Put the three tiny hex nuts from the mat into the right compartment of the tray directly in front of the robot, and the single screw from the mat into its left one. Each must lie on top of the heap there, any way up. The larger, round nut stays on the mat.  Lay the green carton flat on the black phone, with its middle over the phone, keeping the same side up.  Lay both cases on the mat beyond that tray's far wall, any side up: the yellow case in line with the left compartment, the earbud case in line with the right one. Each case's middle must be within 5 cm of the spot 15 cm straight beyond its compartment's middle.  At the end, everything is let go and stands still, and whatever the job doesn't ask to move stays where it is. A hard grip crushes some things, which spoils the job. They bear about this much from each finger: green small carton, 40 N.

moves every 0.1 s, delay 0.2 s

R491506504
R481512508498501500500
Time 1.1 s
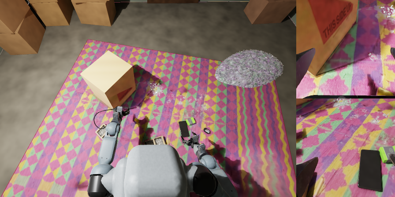C564 R583801320474557578595502530102e616710188 L449799380512557582599500486102e427758229

R465522514492505500481
R452527520487508500481
R441525526482510501463
R440525528479513501473
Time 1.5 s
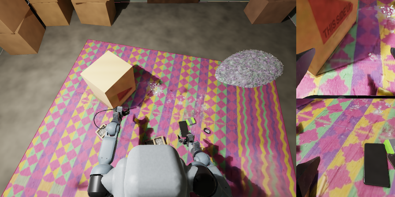C564 R571813324483571568598505519082e610725196 L449799380512557582599500486102e427758229

R439521531479514501461
R441523530478514501473e504543610
R447531526473513498460e496535625
R442535526471514497471e462536621
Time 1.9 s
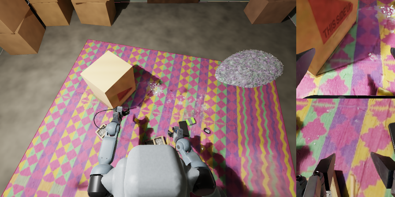C564 R553822333492587549599511497042e598746218 L449799380512557582599500486102e427758229

R442537529472514497482e434532606
R443536532476512498495e423520590
R462538524482510498500
R475539516487508498500
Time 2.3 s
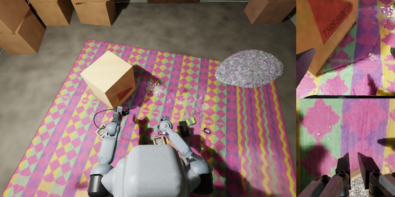C564 R529837342498599513597505475014e586756255 L449799380512557582599500486102e427758229

R487533507492505498500e483492536
R491524504496502499500e498491529
R501512504
R502503502
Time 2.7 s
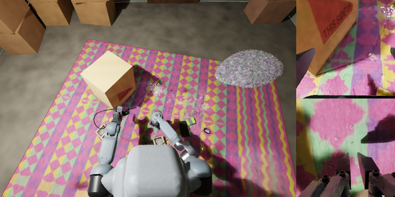C564 R521850346500600500595500467014e572756272 L449799380512557582599500486102e427758229

hold
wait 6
R499507500
R499513501
R499516500e505494513
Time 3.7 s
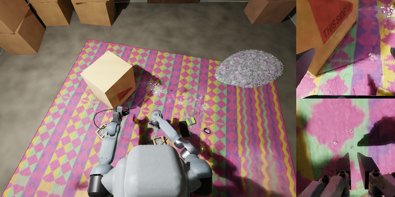C564 R521852347500600500595500467014e573755276 L449799380512557582599500486102e427758229

R500515500e508492516
R504511502
R502507500
R500504500
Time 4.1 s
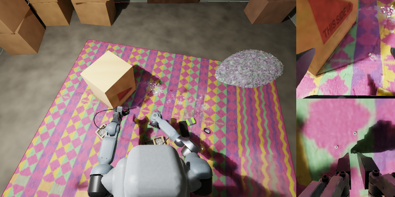C564 R521857347500600500595500467014e574753279 L449799380512557582599500486102e427758229

R499502500e510491514
R499501500500500500492e510491513
R504501501500499499492
R501501499500500500495
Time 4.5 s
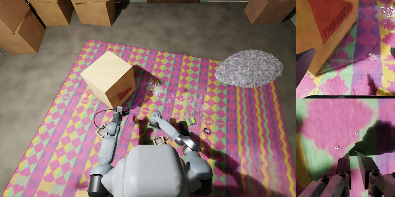C564 R521858347500600500594500467010e575752281 L449799380512557582599500486102e427758229

hold
hold
hold
R500490499
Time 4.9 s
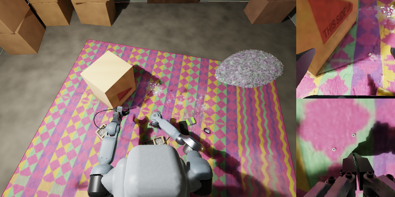C564 R521858347500600500594500467004e577751282 L449799380512557582599500486102e427758229

R501479498
R500475495
R500476492e522491506
R499487493e517491508
R501494501
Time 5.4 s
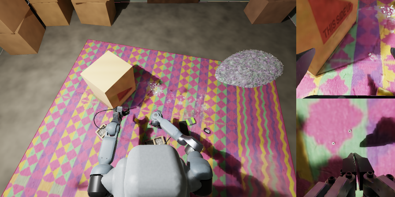C564 R521849344499600499594500466004e581750281 L449799380512557582599500486102e427758229

R498498501
R500500500
R500500500
R502496489
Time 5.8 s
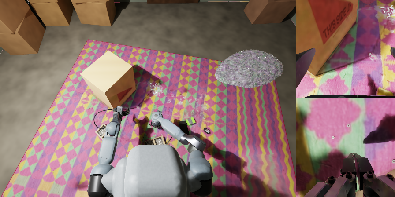C564 R522848344500600500594500467004e585749281 L449799380512557582599500486102e427758229

R505492478
R508491457
R510491443e536497472
R511495433e537496468
R511498431
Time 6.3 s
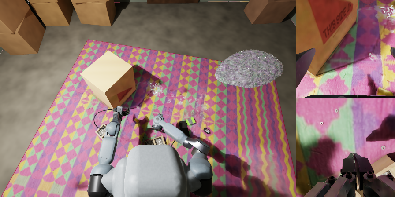C564 R526844327501600501594500466004e594749272 L449799380512557582599500486102e427758229

R508509440
R506518452
R504521472
R502521486
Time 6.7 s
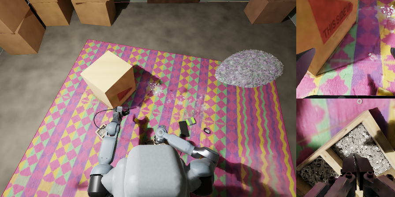C564 R529849306500600501594500467004e603748262 L449799380512557582599500486102e427758229

R501513497
R501505497
R500501498
R499501498
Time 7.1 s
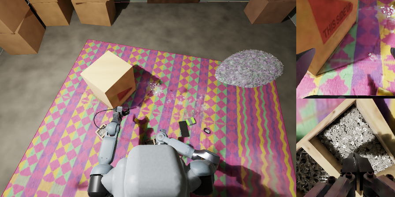C564 R530853305500600500594500467004e603748260 L449799380512557582599500486102e427758229

hold
hold
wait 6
R500499500500500500510
R500498500500500500510
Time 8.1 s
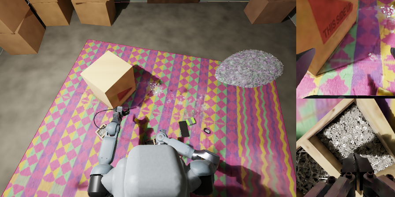C564 R530853304500600500594500467005e603748260 L449799380512557582599500486102e427758229

R499488503500500500507
R499478505
R492476527
R486480547
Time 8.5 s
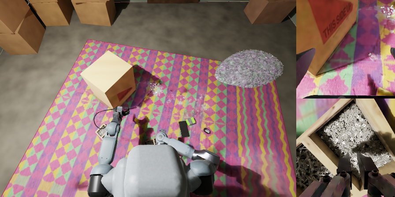C564 R530849304500600499594499467012e602748262 L449799380512557582599500486102e427758229

R481488563
R482495567
R483500568e466496545
R484501568e464492547
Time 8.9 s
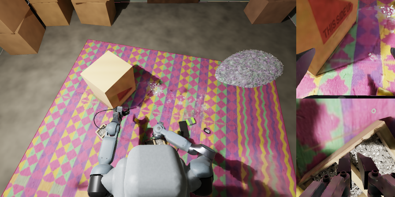C564 R521845327499600499595501468012e592748275 L449799380512557582599500486102e427758229

R488508558
R491515547
R497518529
R500515520
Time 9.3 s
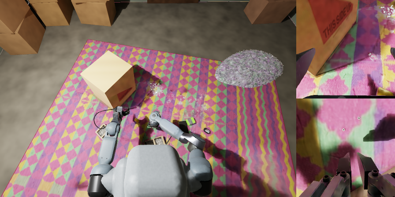C564 R515848347499600500595501468012e582747287 L449799380512557582599500486102e427758229

R501508509e494492513
R502502504e501493510
R503499505
R503499503
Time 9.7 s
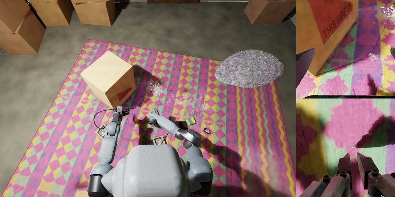C564 R515852351500600500594500467012e576745292 L449799380512557582599500486102e427758229

R502498503
R501498502
R501498502
R501498502
R501498502
R501498502
R501499502
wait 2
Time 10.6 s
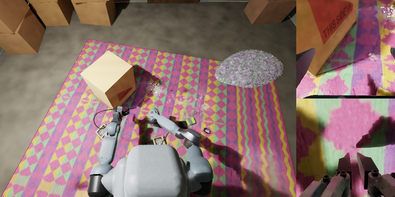C564 R515852351500600500594500467012e577745293 L449799380512557582599500486102e427758229

hold
R500505501
R500510500
R500513499
R499513499
R500510498e497496506
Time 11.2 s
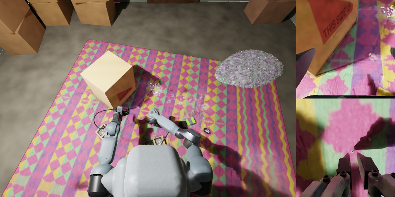C564 R516855352500600501594500467012e576744293 L449799380512557582599500486102e427758229

R500507498e499495507
R502504501
R502503501
R500501500500500500493
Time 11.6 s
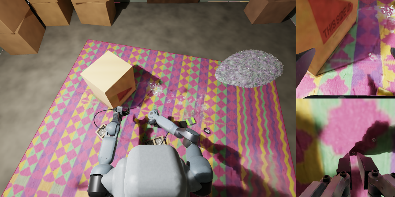C564 R516858352500600500594500467012e575744294 L449799380512557582599500486102e427758229

R500501499500500500493
hold
hold
hold
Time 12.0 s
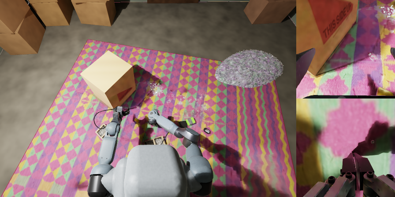C564 R516858352500600500594500467004e575744295 L449799380512557582599500486102e427758229

hold
R500490498
R500479497
R500475496
R499475494e518493502
R499486495e511494503
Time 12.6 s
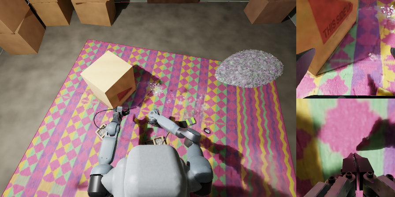C564 R516852351501600500594500467004e578743294 L449799380512557582599500486102e427758229

R499494500
hold
hold
hold
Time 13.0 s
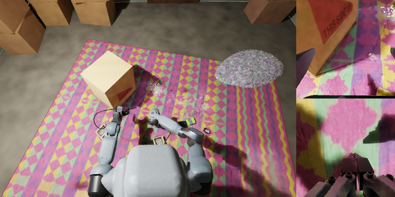C564 R516848349500600500594500467004e583742294 L449799380512557582599500486102e427758229

R504496492
R508492483
R514492465
R517491452
R520495443
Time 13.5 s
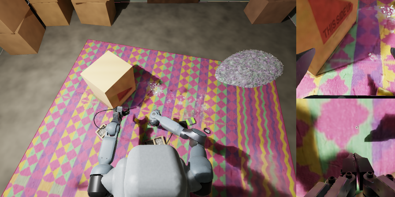C564 R520845343500600501594500466004e589741290 L449799380512557582599500486102e427758229

R519498440
R520500439
R520501440
R515510453
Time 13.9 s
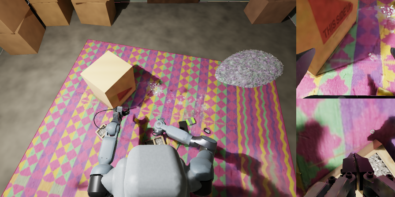C564 R529844321501600501594500466004e603741279 L449799380512557582599500486102e427758229

R510520464
R506521480
R504520489
R502512497
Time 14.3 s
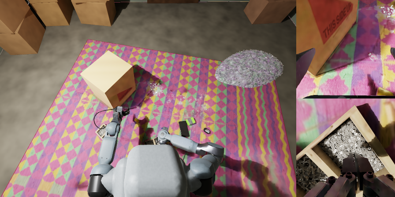C564 R534850306500600500594500467004e610740271 L449799380512557582599500486102e427758229

R500505497
R499501498
R499501499
hold
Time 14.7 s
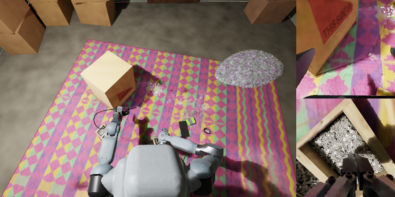C564 R534853306500600500594500467004e609741270 L449799380512557582599500486102e427758229

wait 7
R500500500500500500510
R500499500500500500510
R499488502500500500507
R499478505
R493477527
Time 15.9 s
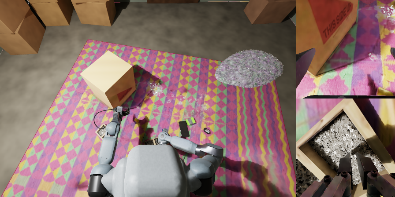C564 R534850305500600499594500467012e609741271 L449799380512557582599500486102e427758229

R489480547
R486488564
R488495569
R489500570
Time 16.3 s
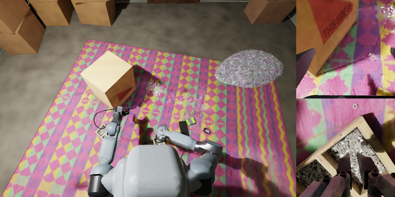C564 R529845323499600499595501468013e603740279 L449799380512557582599500486102e427758229

R489501569
R491508558
R494515549
R499517532
